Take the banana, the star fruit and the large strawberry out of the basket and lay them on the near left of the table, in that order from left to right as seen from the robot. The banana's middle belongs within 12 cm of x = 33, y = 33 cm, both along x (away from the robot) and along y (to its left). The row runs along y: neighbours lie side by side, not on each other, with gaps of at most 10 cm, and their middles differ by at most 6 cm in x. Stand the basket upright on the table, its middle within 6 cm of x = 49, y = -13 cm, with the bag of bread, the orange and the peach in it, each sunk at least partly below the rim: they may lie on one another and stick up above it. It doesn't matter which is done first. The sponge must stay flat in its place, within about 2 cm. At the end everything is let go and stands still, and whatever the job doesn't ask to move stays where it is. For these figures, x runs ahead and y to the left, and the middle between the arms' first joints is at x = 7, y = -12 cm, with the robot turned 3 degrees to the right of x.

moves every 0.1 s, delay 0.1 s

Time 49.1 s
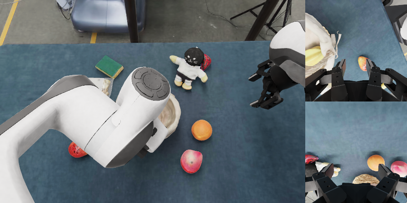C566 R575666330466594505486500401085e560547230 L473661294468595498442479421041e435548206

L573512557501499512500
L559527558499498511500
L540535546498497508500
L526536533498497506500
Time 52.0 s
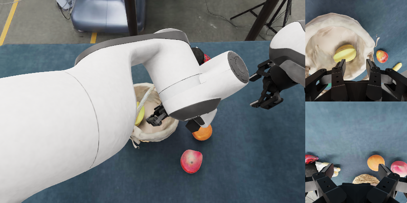C566 R575666330466594505486500401085e560547230 L496666313451587504446473420041e445551246

hold
L498505502500500502516
L496509503501501504516
L493517505502503507512
L492524507502504509500
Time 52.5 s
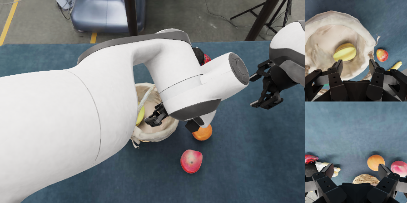C566 R575666330466594505486500401085e560547230 L495667314448585506446473420055e446552247

L491528507502504510493
L490531508501504509500
L490531509500504508493
L489529510500504506500
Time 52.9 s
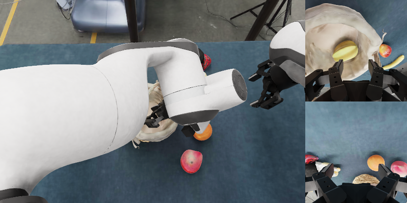C566 R575666330466594505486500401085e560547230 L492675316440580511445470422050e448555253

L489528510498504504500
L489527510497505503500
L490527510494507502508
L491528510492509501508
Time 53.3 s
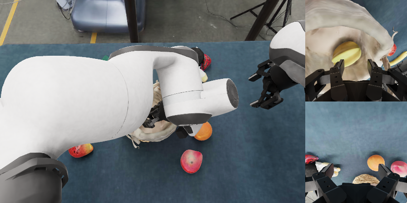C566 R575666330466594505486500401085e560547230 L488683319436576513444465425047e450559260

L492528509488514500517
L492527509486517500510
L495519507488513500509
L495515506487514500500
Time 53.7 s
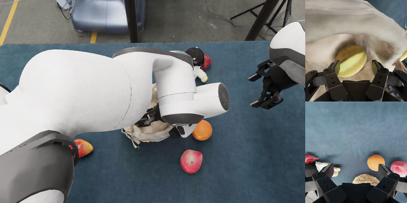C566 R575666330466594505486500401085e560547230 L485691321435575513437457435063e451562265

L495513506486516500500
L497509506489513500500
L496509506488514500505
L495509506486515500505
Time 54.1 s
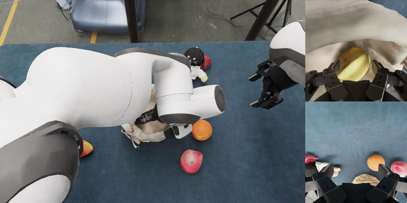C566 R575666330466594505486500401085e560547230 L484695322435574514431449448064e451564268

L495508507483518500500
L495506508482519500500
L496504508482519500495
L497502508482520500495
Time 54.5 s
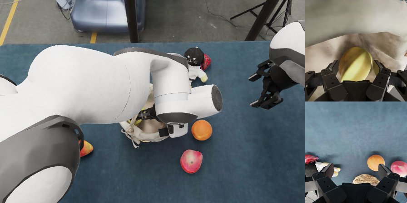C566 R575666330466594505486500401085e560547230 L482696324434574513426441467068e451565269

L499501507482520500495
L500500507482520500500
L501500506485517499500
L502501505487514499500
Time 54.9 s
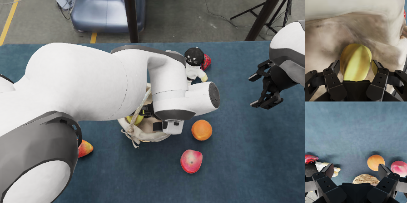C566 R575666330466594505486500401085e560547230 L481696326435574513424435491063e450565270

L502501503491509498500
L502501502494506498500
L502501501496504497500
L501501501496503497500
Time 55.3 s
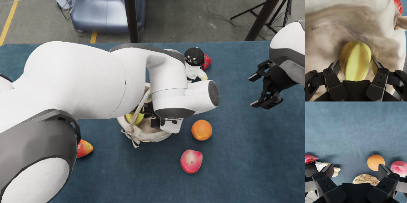C566 R575666330466594505486500401085e560547230 L481696326435575513425434501063e449566271

L501501501497502497460
L501501501497502497460
L501501500497502497460
L501501500497502497460
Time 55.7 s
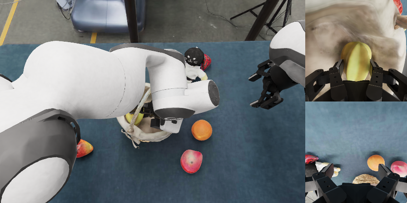C566 R575666330466594505486500401085e560547230 L481696327435575514425434502045e449566271

L500503499497502497460e494499501
L499503499496502497460
L499502499497502497460
L499502499497502497460
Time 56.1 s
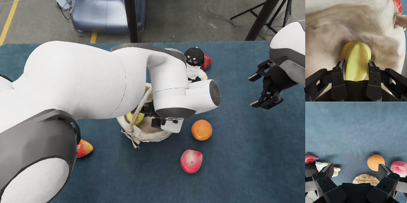C566 R575666330466594505486500401085e560547230 L482696327435575514425434502040e449566271

L499502499497502497490
L499502499497502497490
L499502499497502497490
L499502499497502498490
L499502499497502498490
L499502499497502498490
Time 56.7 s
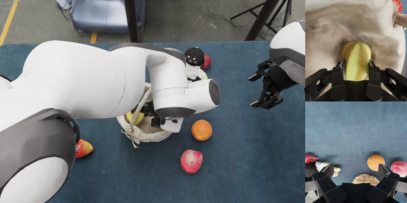C566 R575666330466594505486500401085e560547230 L482696327435575513424434502040e449566271

L499502499498501498490
L499502498498501498490
L499502498498501498490
L499502498498501498490
L499502498498501498490
L499502498498501498490
L499502498498501498490
L499502498
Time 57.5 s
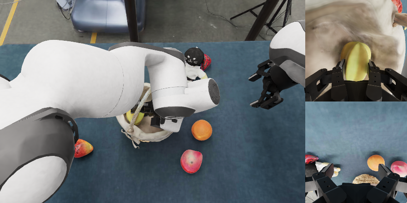C566 R575666330466594505486500401085e560547230 L482696327436575513424435503040e449566271

L500502498
L500502498
L500502498
L500502497
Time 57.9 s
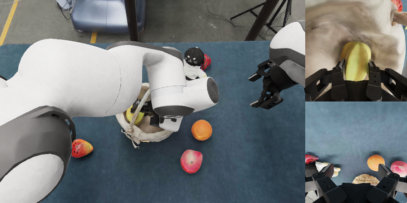C566 R575666330466594505486500401085e560547230 L481696327436576513424436504040e448566271

L500502497
L500502497502498499490
L501502496504495498490
L502502494509489497490
L504503493513484496490
L505503492516481496490
L505502491517479496490
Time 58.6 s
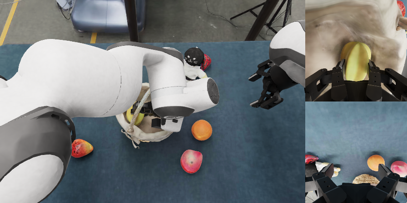C566 R575666330466594505486500401085e560547230 L482696327437576513423437494040e448565271

L506501490517479496490
L506500489518478496490
L505498488517478496490
L506495488517478496490
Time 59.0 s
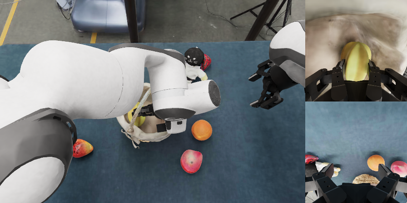C566 R575666330466594505486500401085e560547230 L483696326437576514425443466039e449565270

L508490486517477495490
L509486484517477495490
L512476483517479495490
L513466483516481497490
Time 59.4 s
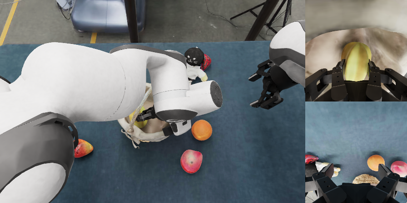C566 R575666330466594505486500401085e560547230 L485696323438577512430452446039e449564269

L514457485513485498490
L514451485510489499490
L514448485507492499490
L515447485505494498490
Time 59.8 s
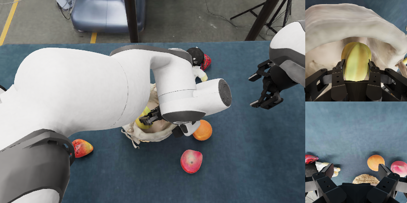C566 R575666330466594505486500401085e560547230 L490689321440579512436461434039e450561264

L516448484502496495490
L517449484500497493490
L516450484498498491490
L516450485498499488490
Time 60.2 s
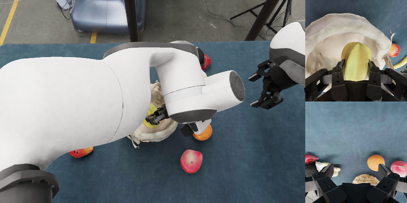C566 R575666330466594505486500401085e560547230 L496678318445583511435466432039e448556256

L515452474496493487490
L513453462494487487490
L490465442492481488490
L468477426490478489490
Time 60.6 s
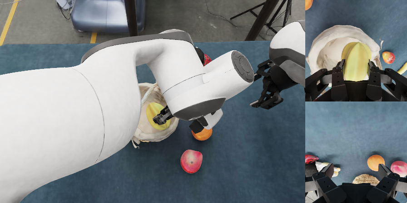C566 R575666330466594505486500401085e560547230 L502667311457590502437471428039e445552245

L436491427490479492490
L412500436492480494490
L398505454494482494490
L393508467495483494490
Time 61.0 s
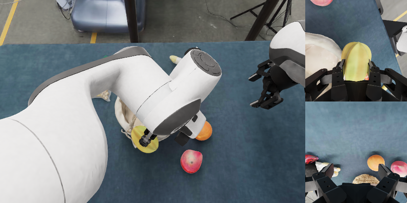C566 R575666330466594505486500401085e560547230 L483667292466592480452464420039e440547226

L395509480495484494490
L400510488495485494490
L405512496494486493490
L407513503494487494490
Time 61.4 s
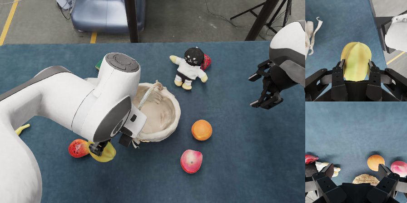C566 R575666330466594505486500401085e560547230 L454671289473591470463461416039e435547215

L407516511494488496490
L408518516493488497490
L412526521491488497490
L415534526489488497490
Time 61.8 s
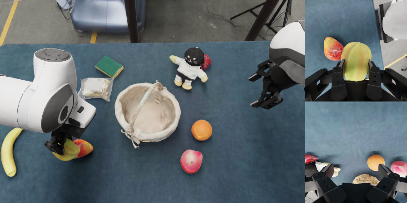C566 R575666330466594505486500401085e560547230 L424676292480591463473458413039e432547220

L425545530487487497490
L433554533485486498490
L455558528486488499490
L474559523488491499490
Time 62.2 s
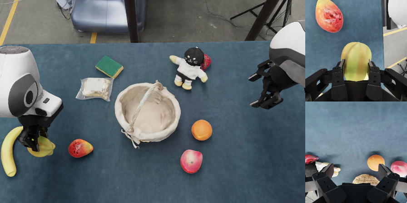C566 R575666330466594505486500401085e560547230 L400687297489587452483451415039e424549241

L489547516492495500490
L497533512495497502490
L499514509498499503490
L498500508499499504490
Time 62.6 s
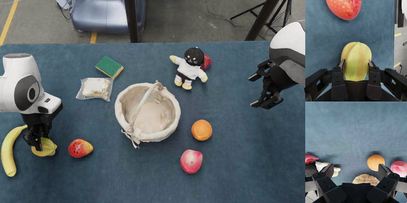C566 R575666330466594505486500401085e560547230 L396703300494583444486444418039e416557261

L498497507500499504525
L499497506500499503525
L499497506500499503525
L499497506500499503520
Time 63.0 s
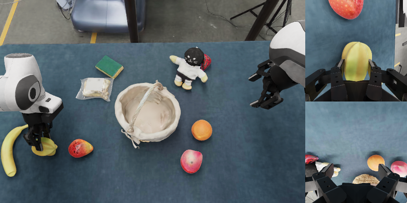C566 R575666330466594505486500401085e560547230 L396703300494583444486444418050e416557262

L499496505500499503508
L499496505500499503500
L499496505500499503500
L499496504499499503500
L499496504499499503500
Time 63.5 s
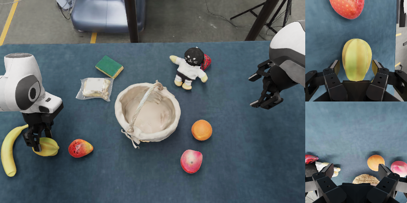C566 R575666330466594505486500401085e560547230 L396703301494583445486444418064e416557262

L499496504
L500496504
L500496503
L500497503
L500497503
L500497503
L500497503
L500497503
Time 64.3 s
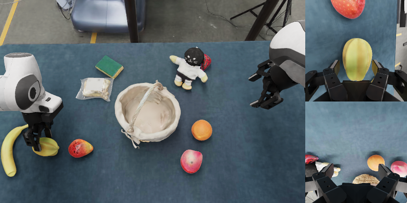C566 R575666330466594505486500401085e560547230 L396703301494583445487445418064e416557262

L500497502
L500497501
L499498500
hold
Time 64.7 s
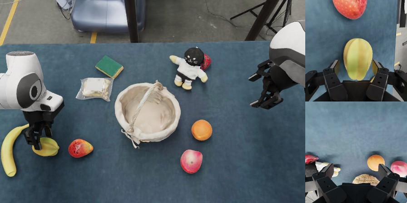C566 R575666330466594505486500401085e560547230 L396703302492583445488444418064e416557262

L498499499
L498500499
hold
hold
hold
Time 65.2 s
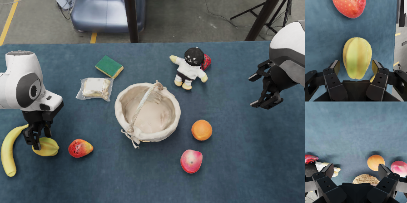C566 R575666330466594505486500401085e560547230 L396702302492583444488444418064e416557262

hold
R496503497499501498500 L501494504
R492506495499502497500 L502488508
R481515489498503494500 L503474518501500500521
R471523483498504491500 L505461526502499500521
R456533474498506487500 L511456534510491502521
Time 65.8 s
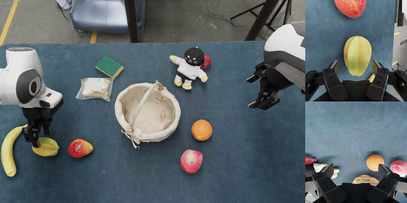C566 R573668329469595503484497401085e559547230 L395700304491582443489443419070e417557262

R442537466499507485500 L518454538519484503509
R432536459500508484500 L530461547525477502500
R428533455501508484500 L539467554528474502500
R439528459502508486500 L544484560527474501500
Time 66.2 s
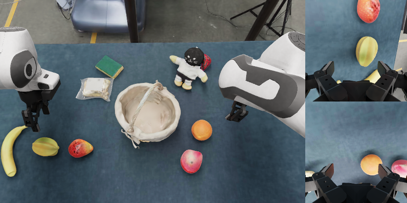C566 R557680321484599498477494403085e555547230 L399690319495589455503455411085e419555258

R451525465503507488500 L547498563525475499500
R471519476503505491500 L546517562523477497500
R486514486503504493500 L543529562521477496500
R497508494503503496500 L533539552518479495500
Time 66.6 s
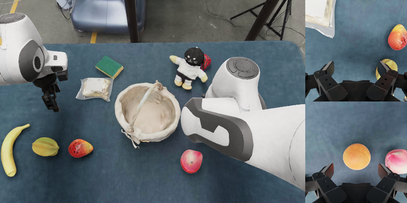C566 R541688312497600497470496405085e551547228 L411688338501598479526480406085e421554257

R501505499503502498500 L526543543515480495500
R502503500503501499500 L516536529512484495500
R502503500503500500500 L510526519509487495500
R502503500 L505512512506492496500
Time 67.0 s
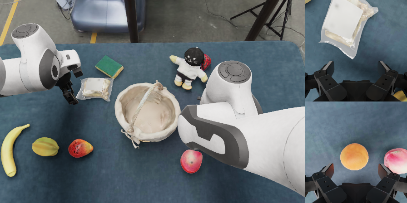C566 R540689311500600497468498405085e551547228 L418700349506600494541492409085e421559265

R502503500 L504501508505495497500
R502503500 L503495506504496498500
R502503500 L503493505503497498500
R502503499 L503494504503497498500
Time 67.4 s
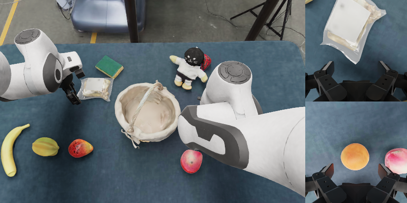C566 R540689311500600498468499405085e551547228 L419704350507600496544494411085e420561268

R501503498 L503494503503498498500
R501502499 L503494503503498498500
L503494503503498498500
L503494503503498498500
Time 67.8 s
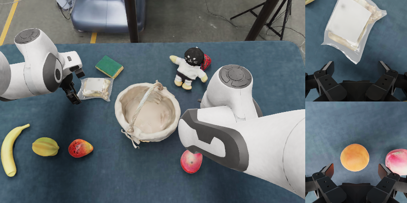C566 R540690311500600500468500405085e551547228 L419703351507600496545494411085e421561268

L503494503503498498500
L503495501502498498500
L501495499
L500496498
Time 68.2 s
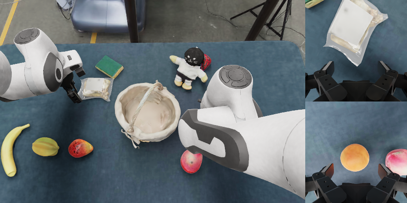C566 R540690311500600500468500405085e551547228 L420703352508600498546495411085e421561268

L499496498
L499496498
L499496498
L499496498
L499496498
L499496497
